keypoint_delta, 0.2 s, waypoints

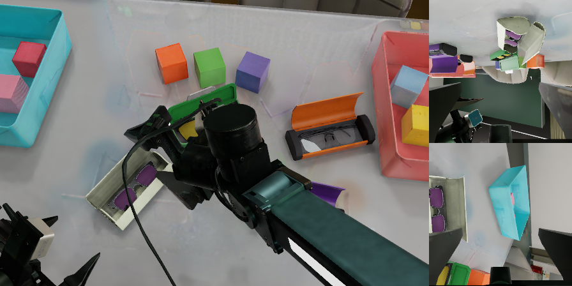R -105 546 280, -81 44 39, -36 -90 26, 97. L -228 632 173, 55 43 71, -79 1 61, 97. Camera 762, 0 87 48, 100 0 0

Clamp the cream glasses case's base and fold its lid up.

R500496500499495500501503496 L500490500497498503503499497
